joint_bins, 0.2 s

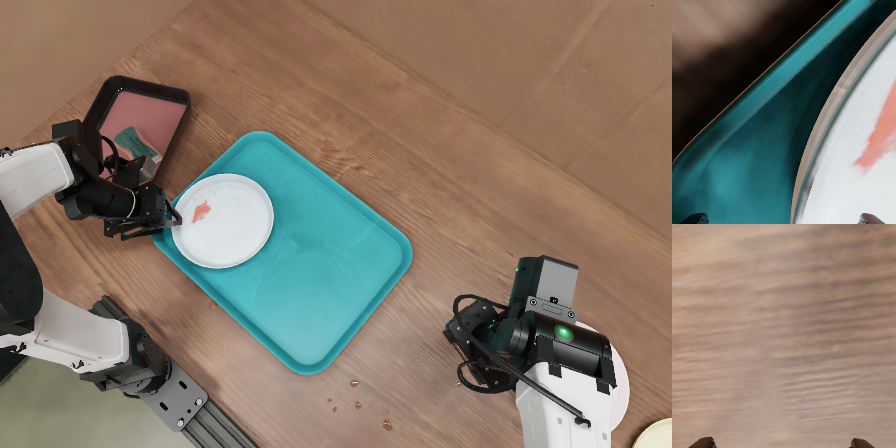R joints 21 108 83 -60 -11 36, 339 -89 105, 2 21 -98, -25 -95 -21, 38. L joints 56 95 48 -46 21 5, 185 416 33, 28 -24 -93, 73 -57 37, 42. Camera 167 7 761, 27 23 -93, 65 -76 0

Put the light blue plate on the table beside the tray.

138 135 138 124 130 130 102 128 128 128 128 128 128 114
